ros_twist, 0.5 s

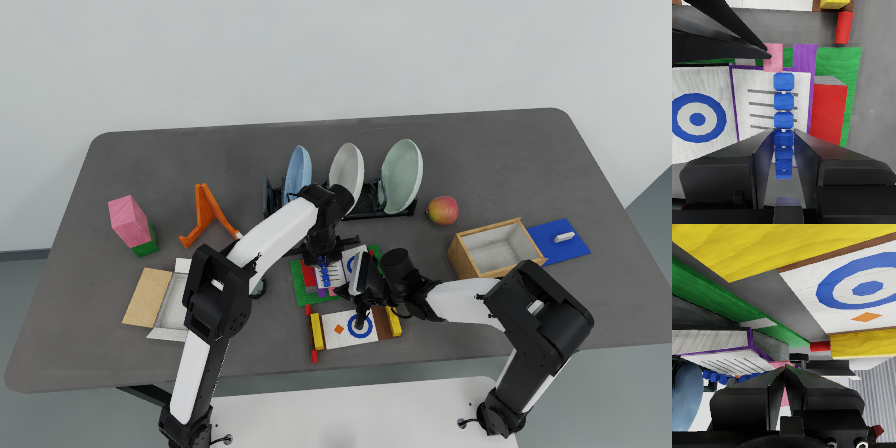R 274 0 48, 27 79 -55, -95 32 -1, 0. L 341 34 66, 0 -1 -100, -15 99 0, 16. Camera -85 25 878, 55 -3 -83, -6 -100 -1

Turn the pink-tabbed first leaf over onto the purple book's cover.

right_twist: {linear: {x: 0.001, y: 0.000, z: 0.000}, angular: {x: 0.00, y: 0.00, z: 0.00}}
right_gripper: {position: 0.000}
left_twist: {linear: {x: 0.000, y: -0.001, z: 0.001}, angular: {x: 0.00, y: -0.01, z: 0.00}}
left_gripper: {position: 0.000}
